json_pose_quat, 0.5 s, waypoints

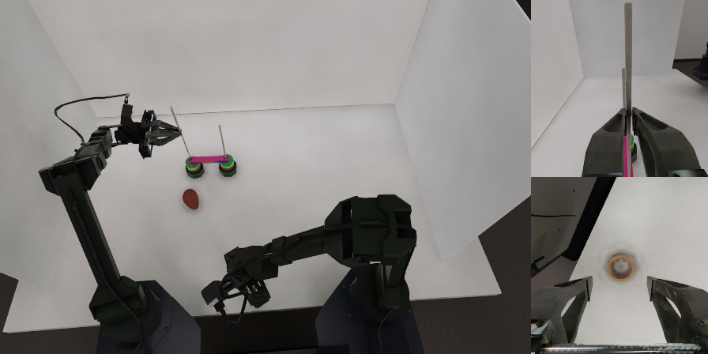R 61 21 54, 0 0 -100, 87 49 0, 63. L 474 200 217, -1 -100 0, -100 1 0, 4. Camera -146 -17 960, 51 -3 -86, -8 -100 -1
{"right": {"position": [0.061, 0.021, 0.054], "rotation": [0.002, 0.507, 0.862, -0.001], "gripper": 0.063}, "left": {"position": [0.474, 0.200, 0.217], "rotation": [0.501, 0.497, -0.504, 0.498], "gripper": 0.004}}

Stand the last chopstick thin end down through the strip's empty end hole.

{"right": {"position": [0.061, 0.021, 0.041], "gripper": 0.064}, "left": {"position": [0.475, 0.199, 0.207], "rotation": [0.500, 0.497, -0.504, 0.498], "gripper": 0.000}}
